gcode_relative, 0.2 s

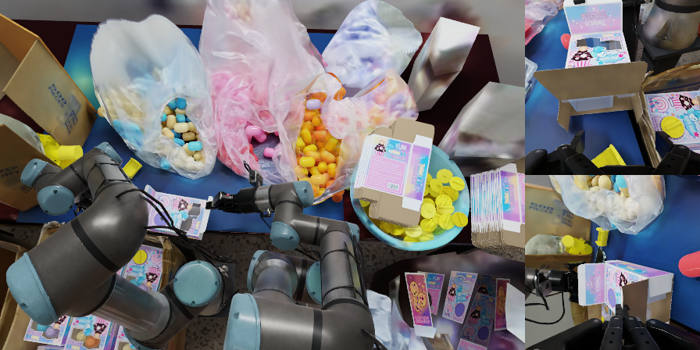R 236 161 124, 2 90 -44, -8 -44 -89, 1. L 232 428 60, -13 -58 -80, -96 27 -4, 88. Camera -103 0 1209, 38 0 -93, 0 -100 0

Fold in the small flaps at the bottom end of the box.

T1 G91 G1 X0.5 Y0.9 Z1.0 A0.3 B0.0 C-0.1 S1.0
T2 G91 G1 X-0.8 Y-1.9 Z-1.2 A-0.2 B0.4 C0.6 S87.6
